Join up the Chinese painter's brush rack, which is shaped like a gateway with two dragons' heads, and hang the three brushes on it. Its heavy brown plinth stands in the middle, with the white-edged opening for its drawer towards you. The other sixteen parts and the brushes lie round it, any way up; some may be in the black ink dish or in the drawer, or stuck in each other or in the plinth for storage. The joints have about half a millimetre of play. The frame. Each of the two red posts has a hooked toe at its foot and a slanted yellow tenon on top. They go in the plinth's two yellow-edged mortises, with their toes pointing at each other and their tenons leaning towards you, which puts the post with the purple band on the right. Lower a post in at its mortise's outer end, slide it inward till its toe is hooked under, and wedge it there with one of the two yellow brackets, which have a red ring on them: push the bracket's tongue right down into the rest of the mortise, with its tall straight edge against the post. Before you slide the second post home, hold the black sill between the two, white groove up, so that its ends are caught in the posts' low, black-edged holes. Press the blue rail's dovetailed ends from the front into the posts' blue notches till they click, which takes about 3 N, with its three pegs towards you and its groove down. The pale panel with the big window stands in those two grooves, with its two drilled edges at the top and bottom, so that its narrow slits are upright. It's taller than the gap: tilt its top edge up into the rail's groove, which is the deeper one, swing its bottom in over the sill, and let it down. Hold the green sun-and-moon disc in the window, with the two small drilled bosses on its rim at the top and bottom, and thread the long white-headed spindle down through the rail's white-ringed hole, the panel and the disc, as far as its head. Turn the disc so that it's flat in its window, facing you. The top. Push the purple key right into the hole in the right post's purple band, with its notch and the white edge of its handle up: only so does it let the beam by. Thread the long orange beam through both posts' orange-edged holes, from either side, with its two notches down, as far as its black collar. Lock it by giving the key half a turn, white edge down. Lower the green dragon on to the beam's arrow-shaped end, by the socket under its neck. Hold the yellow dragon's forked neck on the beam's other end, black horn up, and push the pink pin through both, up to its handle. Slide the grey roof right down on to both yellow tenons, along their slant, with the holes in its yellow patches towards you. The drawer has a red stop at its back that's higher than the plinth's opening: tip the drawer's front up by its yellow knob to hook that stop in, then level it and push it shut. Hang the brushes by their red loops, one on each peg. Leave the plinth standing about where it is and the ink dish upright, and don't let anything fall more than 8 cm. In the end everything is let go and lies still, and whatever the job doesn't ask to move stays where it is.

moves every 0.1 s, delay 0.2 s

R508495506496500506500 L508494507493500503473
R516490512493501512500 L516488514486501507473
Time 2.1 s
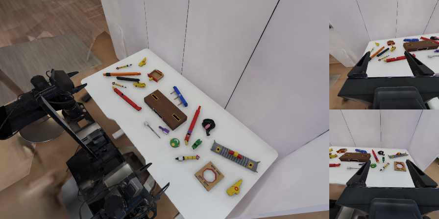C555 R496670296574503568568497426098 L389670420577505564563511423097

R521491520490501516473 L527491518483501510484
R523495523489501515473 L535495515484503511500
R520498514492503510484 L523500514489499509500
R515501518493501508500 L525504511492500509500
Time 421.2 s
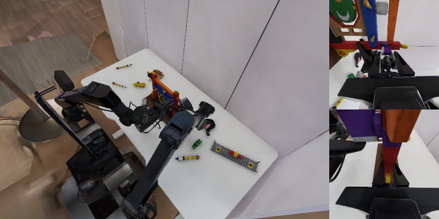C555 R511695391437529572575499566022 L508673382574500567499400502039

hold
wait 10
R499500500500499501515
R499500500500499501515
R500501500501500499513
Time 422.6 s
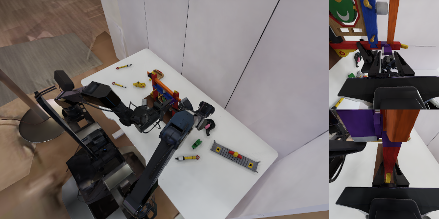C555 R510695391436528571575501567023 L508673382574500567499400502039

R505503501501502496500
R507503500500502497500
R506503500
R505502500
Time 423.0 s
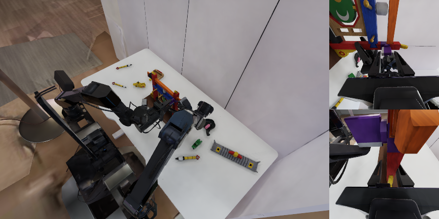C555 R508694391434527570573501568036 L508673382574500567499400502039

R503501500
hold
hold
hold
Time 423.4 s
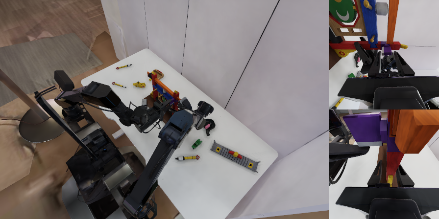C555 R509694391435528571574501568036 L508673382574500567499400502039

hold
R511496489 L492500492
R522492479 L485500485
R521493484 L488499486
R521494483499503501500 L494500491
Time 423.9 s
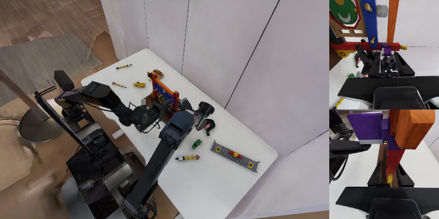C555 R512693387435529570573499568036 L505673380573500568498400502039

R520494478 L498500499
R523492474499503502500
R528494472498507502500
R525495470498508501500
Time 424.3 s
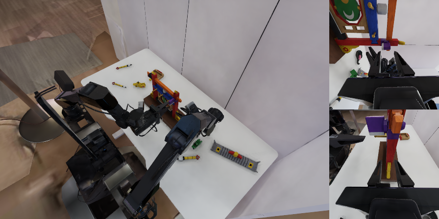C555 R520690379437529572575500566036 L504673377574500567499400502039

R523495470498508500500
R523497469497512500500
R523500469496516501500
R514500476497512500500
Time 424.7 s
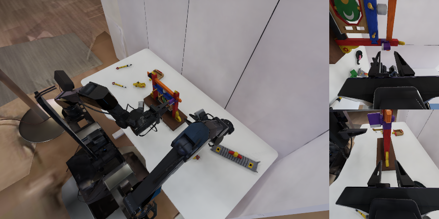C555 R530690368445531578582503557036 L504673378574500567499400502039

R510502479497512500500
R511506479497515500500
R509508478497518500500
R508508478496519500500
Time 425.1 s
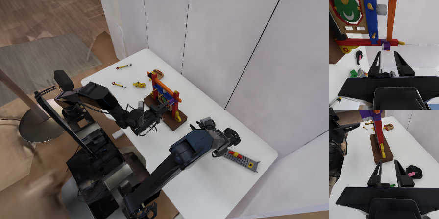C555 R536691360461535586592505539036 L504673378574500567499400502039

R503509481496518500500
R502510483496517500500
R501512485496517500500
R500512487496517500500
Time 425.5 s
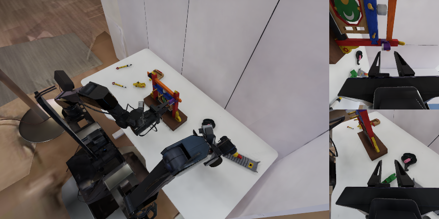C555 R540695353485540590599507513036 L504673378574500567499400502039

R497512490496517500500
R496513492496517500500
R495515492496516501500
R493517493496516501500
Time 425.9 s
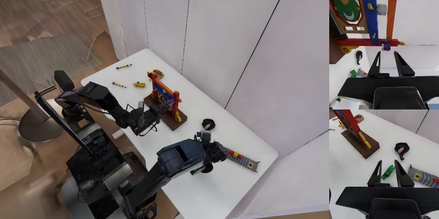C555 R542700348510545589599507485036 L504673378574500567499400502039

R494517494496516501500
R493517496496516501500
R493519497495516502500
R492519498495516502500
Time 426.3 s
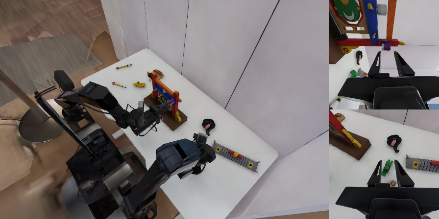C555 R543705345532550581592505460036 L504673378574500567499400502039

R493519499496515501500
R492517501497512501500
R493516501497509502500
R495512503497505501500
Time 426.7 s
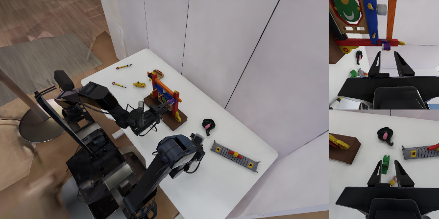C555 R542711344550554568580503440036 L504673378574500567499400502039

R498509504498504501500
R499508505499504501500
R500508505499504500500
R500508505499504500500
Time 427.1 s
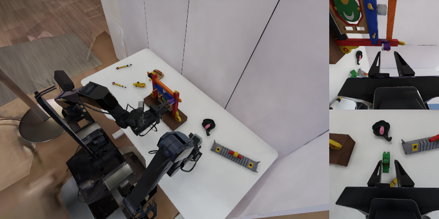C555 R542715344555556562574502433036 L504673378574500567499400502039

R499506504
R498503504
R499501503
R499500502
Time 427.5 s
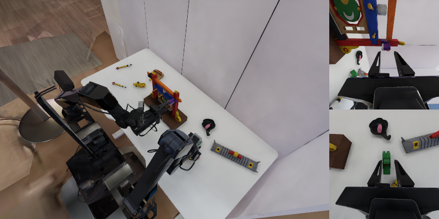C555 R542717345557557559571501430036 L504673378574500567499400502039

R499501501
R499501501
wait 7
R502503506500499499500
R504506510500498499500
R504506509
R505506506
R504505505
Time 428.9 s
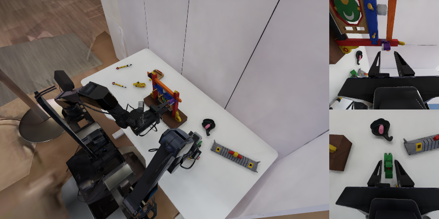C555 R543718348557556561572501431036 L504673378574500567499400502039

R504506504
R504506504
R504505504
R504505504
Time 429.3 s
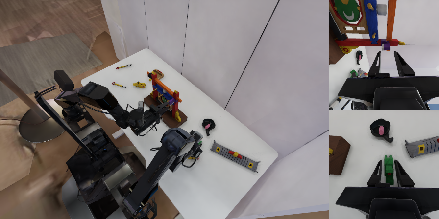C555 R545720350557556561573501431036 L504673378574500567499400502039

R503504503
R502502502499499500464
R500501500499499500464
R500500500500500500478
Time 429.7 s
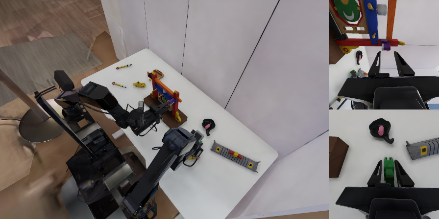C555 R546721351556556561573501431023 L504673378574500567499400502039

R500500499500500500479
R500500499500500500479
R500500499500500500479
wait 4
R500485500 L501499499505501505500
R499470500501500501490 L501498498511502511500
R500471502 L500498498508502508500
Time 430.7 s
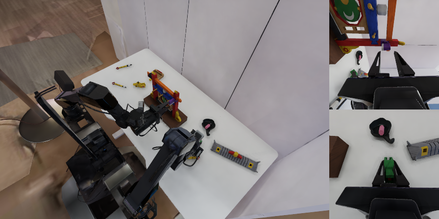C555 R545721351555558560573501432022 L504673378574501567501400499039

R496469501502503506490 L500498498508503508500
R488472497500505514490 L501500498511503511500
R487464498502505515490 L501499499513503513500
R488465501503505515490 L501499499513503513500
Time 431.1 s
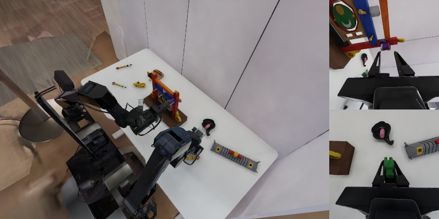C555 R542712349550565557569509429022 L504673377575502566516402484039

R487473500501506517490 L501499500513503513500
R487475502501506517490 L501499500513503513500
R488475503502505516490 L501499500513503514500
R489477503502505517490 L501499499513503514500
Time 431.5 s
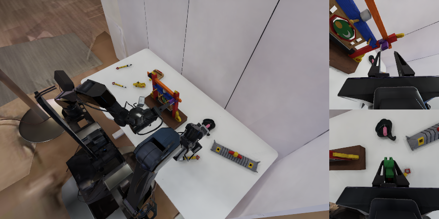C555 R537702348538575554558526423022 L504672377577504563533412466039

R491479502501506517490 L501498499513503513500
R493479502501507517490 L501497499513502512500
R493481503500507517490 L502497500513502512500
R494483504500507517490 L502498500513503513500
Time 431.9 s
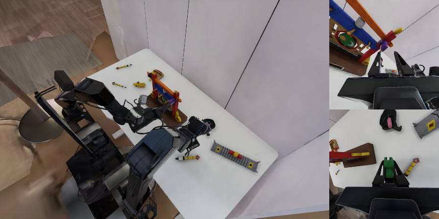C555 R531696349522582553544540420022 L504673377578507562548429448039

R493484505501506518490 L502497500512503513500
R493485505501506518490 L501497499512503513500
R494486506500507518490 L502496499513503512500
R494485507500506517490 L502497499513503512500
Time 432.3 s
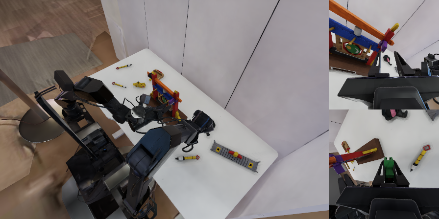C555 R527689351505585552525550417022 L504673377578511561558450435039

R495486508500506517490 L502498499512503513500
R495487508500507518490 L501498499513503513500
R495487508500506518490 L502496499513503512531
R496487508500506518490 L502498499512503512531
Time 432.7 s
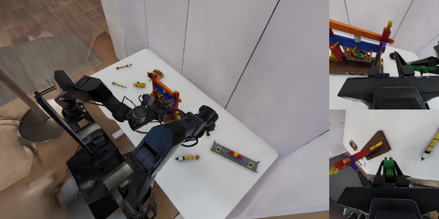C555 R523684354488584553504553416022 L504672377578514561562476426039

R497488510500507518490 L502498499512503513519
R497489510500507518490 L502498499513503513500
R496489511500506518490 L502497499513503513500
R497488511500506518490 L502498499512503513500
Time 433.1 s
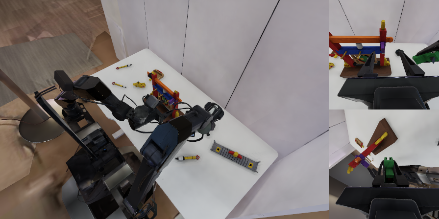C555 R520679358471579554483552416022 L505672376577518561561503421069

R498489512500506518490 L502499499512503513500
R499489513500506518490 L502499500513503513500
R498490514500506518490 L502500500513503513500
R498491515500506518490 L502500500513502513500
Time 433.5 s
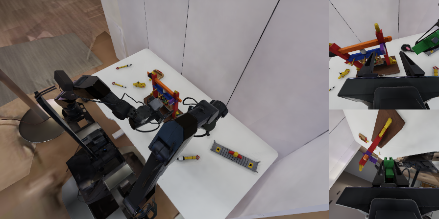C555 R518674362456569558463545418022 L505672376576521562555529422069

R497491516499506518490 L503500501513502513500
R497491517499505518490 L503502500513503513500
R498491517500505518490 L502501501507501507500
R498492518500505518490
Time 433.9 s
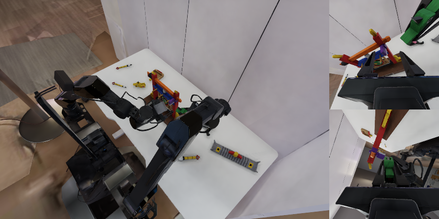C555 R517669368445556562446532423022 L506672376574524563544553428069

R499493519500505518490
R499493519501505517490
R500497513500503510490
R499498511500502508490
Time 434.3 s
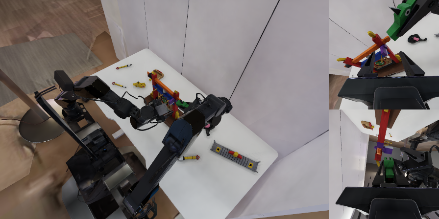C555 R517666375438540567433516428022 L506671377574524563543555428069

R499497512500503510490
R499499512500503509490
R499500509500502508490
R499500507500501507490
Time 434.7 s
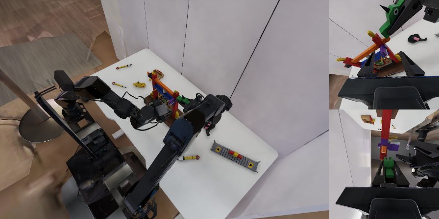C555 R517665380436533570428508431022 L506672377574524563543555429069

R499500507500501506490
R499501508500501505490
R498501507500501505490
R498501504500501503490
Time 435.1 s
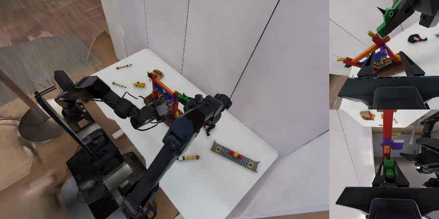C555 R518665383435527572426501433022 L506672377574524563543555429069

R498500501
R498498500
R499498500
hold
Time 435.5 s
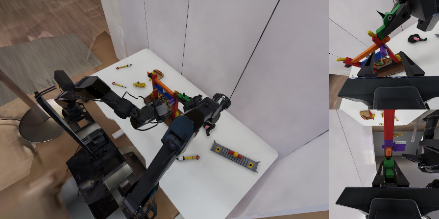C555 R518665384436525572425499434022 L506672377574524563543555429069

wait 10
R501502500
R502504499
R503505499500501500490
R503506498500502500490
R502505498
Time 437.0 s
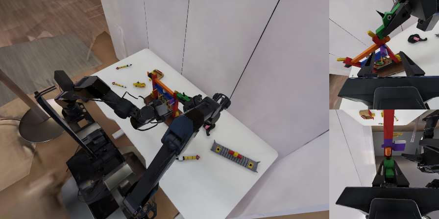C555 R518665384435525572425500433022 L506672377574524563544555429069

R501501498
hold
hold
hold
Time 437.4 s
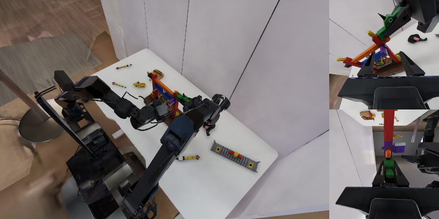C555 R517667383436525573425500434022 L506672377574524563544555429069

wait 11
R501499500502499500490
hold
hold
hold
hold
hold
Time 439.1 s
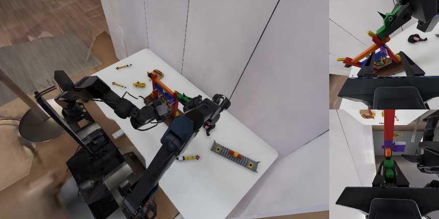C555 R518666383436524573425501433022 L506672377574524563544555429069

hold
hold
hold
hold
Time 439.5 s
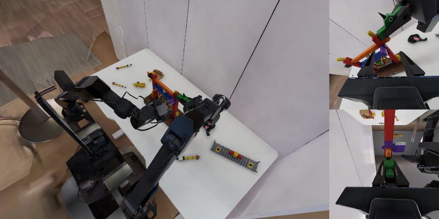C555 R518666383435524572426501433022 L506672377574524563544555429069

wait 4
R501502500499501500490
R502503500
R501505500
R500506500
R500507500
R500508499
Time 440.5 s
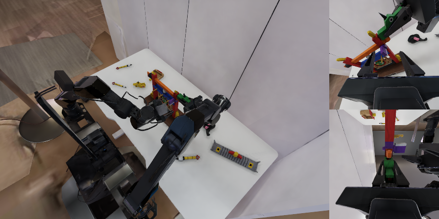C555 R518667384436524573425501434022 L506672377574524563544555429069

R499507499
R500507499
R500506500
R500506500
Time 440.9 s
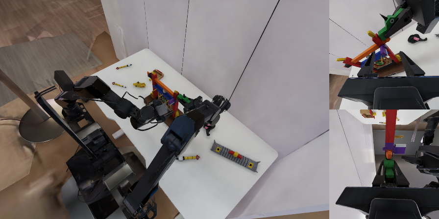C555 R518667383436523573425503433022 L506672377574524563544555429069

R500506500
R500506500
R500506500
R500506500
R500506500
R500505500
R500505500
R500505500
R500505500
R500505500
R500505500
R500505500
R500505500
R500505500
R500505500
R500505500
R501498500500500500490
R501492499501500500490
R501492500
R501493500
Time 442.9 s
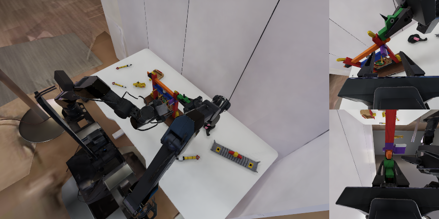C555 R518667383436524573425501434022 L506672377574524563544555429069

R501494500
R500494500
R500494500
R500493500
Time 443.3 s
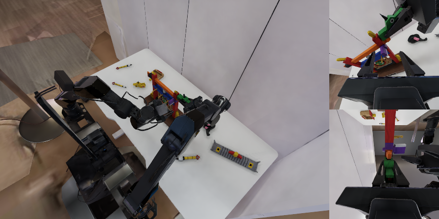C555 R518667383436524573425501434022 L506672377574524563544555429069

R500493500
R500494500
R500496500
R500497500
R500498500
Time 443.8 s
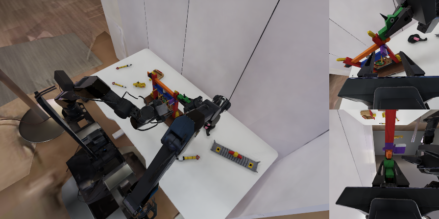C555 R518667383436523573425501434022 L506672377574524563544555429069

hold
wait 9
R498500501499500500490
R495501501497500500490
R496501501
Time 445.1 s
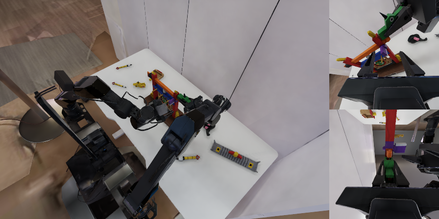C555 R518667383436523573425501434022 L506672377574524563544555429069

R497500500
hold
hold
hold
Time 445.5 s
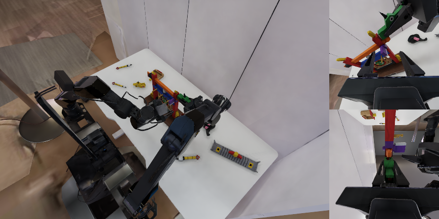C555 R518667383436524573425500434022 L506672377574524563544555429069

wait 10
R500501501
R500502501
R500505501
R500507501
R500507500
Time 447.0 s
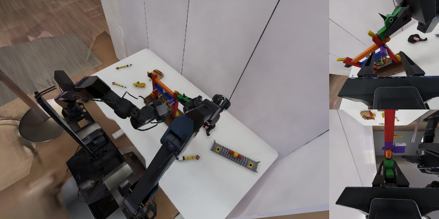C555 R518667384436524573425500434022 L506672377574524563544555429069

R500508500
R500507500
R501506500
R501506500
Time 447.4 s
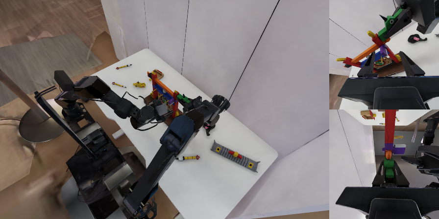C555 R518668384436524573425502434022 L506672377574524563544555429069

R501506500
R501506501
R501506501
R501506500
